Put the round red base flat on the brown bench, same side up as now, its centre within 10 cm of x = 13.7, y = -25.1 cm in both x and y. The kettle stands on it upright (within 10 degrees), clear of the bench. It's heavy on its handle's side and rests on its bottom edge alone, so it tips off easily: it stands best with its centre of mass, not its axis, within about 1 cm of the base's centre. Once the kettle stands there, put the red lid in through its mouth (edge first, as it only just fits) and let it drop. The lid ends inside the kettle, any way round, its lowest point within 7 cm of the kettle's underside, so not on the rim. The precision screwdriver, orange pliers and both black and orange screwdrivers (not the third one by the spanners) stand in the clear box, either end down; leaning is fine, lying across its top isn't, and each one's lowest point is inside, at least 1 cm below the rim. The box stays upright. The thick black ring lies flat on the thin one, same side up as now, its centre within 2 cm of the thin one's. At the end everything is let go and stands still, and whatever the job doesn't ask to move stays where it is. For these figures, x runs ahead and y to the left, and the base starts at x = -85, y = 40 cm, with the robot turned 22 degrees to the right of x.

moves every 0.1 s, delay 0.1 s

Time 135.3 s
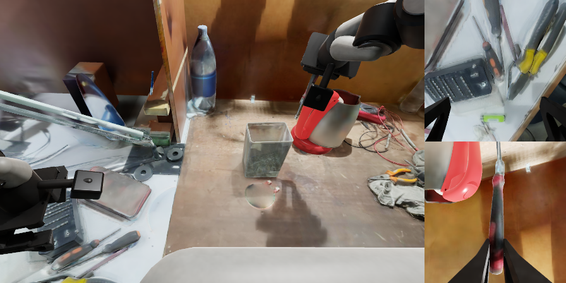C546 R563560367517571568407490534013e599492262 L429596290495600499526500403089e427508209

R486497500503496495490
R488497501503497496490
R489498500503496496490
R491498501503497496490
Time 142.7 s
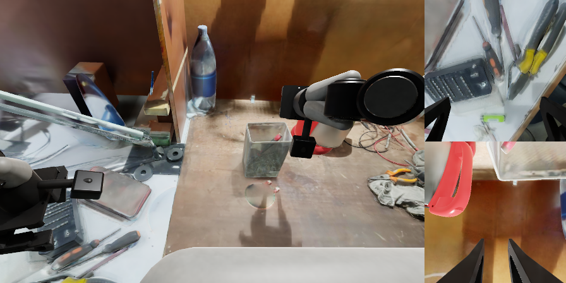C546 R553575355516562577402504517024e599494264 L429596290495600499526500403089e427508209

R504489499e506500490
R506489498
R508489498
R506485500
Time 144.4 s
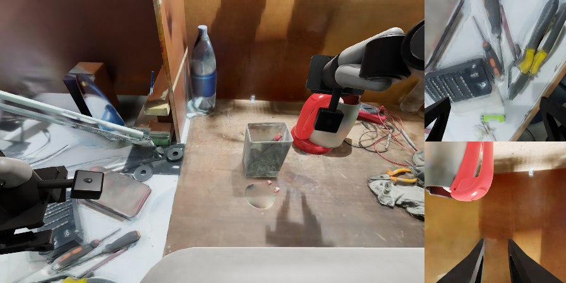C546 R568565362521566572404500528024e604496258 L429596290495600499526500403089e427508209

R572534520487522509500e513524520
R580542513485524510500e514528519
R584549504484526512500e514531518
R586555493484526513500e514533515
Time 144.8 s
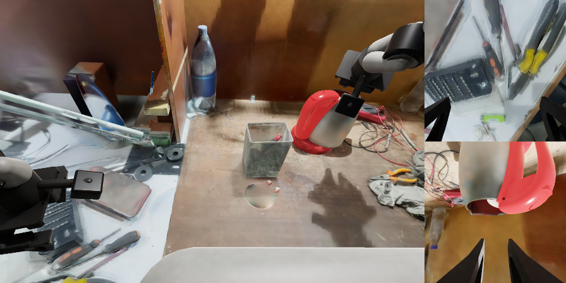C546 R596574372530580553417494555024e609505265 L429596290495600499526500403089e427508209

R584560481484526514500e514533512
R579560471484525514500e513533509
R573557465485524513500e511532507
R564553460487522512500e510530504
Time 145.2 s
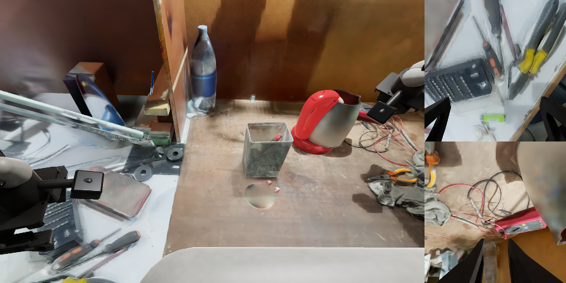C546 R629593367527593526442494582024e614517269 L429596290495600499526500403089e427508209

R553547459489519511500e509526501
R541539462491515509500e507521500
R530528469494511506500e505515499
R516518480496507504500e503509499
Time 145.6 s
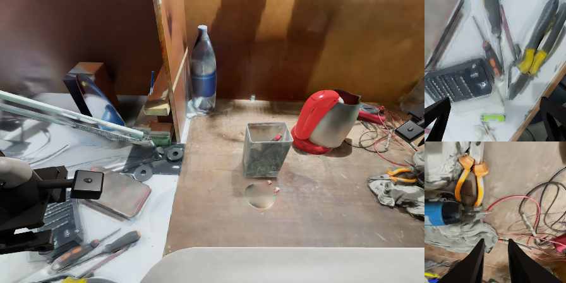C546 R649609353518598509464498593024e617526270 L429596290495600499526500403089e427508209

R506508491498503502500e501505500
R501502498
R499502499
R499502498
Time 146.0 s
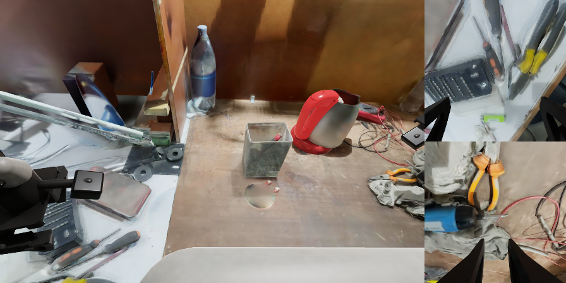C546 R652611350516598507468499595024e618528270 L429596290495600499526500403089e427508209

R499502498
R499502498
R500502498
R500502498
R499503498
R499502498
R499502498
R500502498
R500502498
R499503498
R499508498
R499514498
R499519498
R500514500
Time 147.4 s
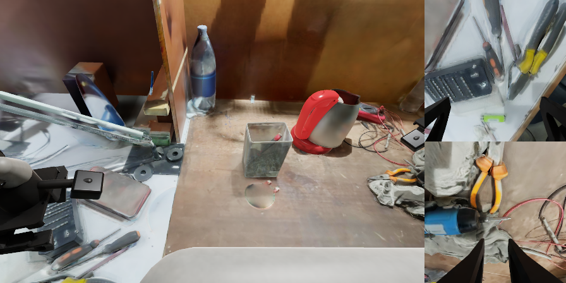C546 R652614349516599505468500595024e618529270 L429596290495600499526500403089e427508209

R498513501
R500513502
R500517500500500500500
R499519500
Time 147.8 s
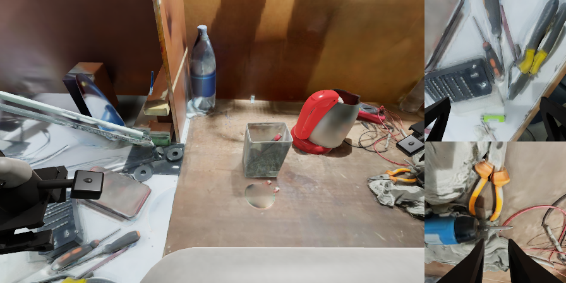C546 R652618349516599505468500595024e617531271 L429596290495600499526500403089e427508209

R499519501
R499518501
R499515500
R499514500500499500500
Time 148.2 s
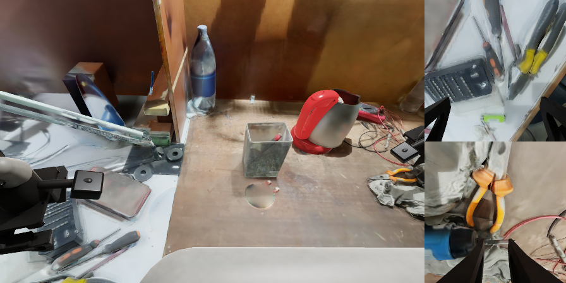C546 R652624349516599505468500595024e617535273 L429596290495600499526500403089e427508209

R500513501
R499513501
R498514500
R499512501
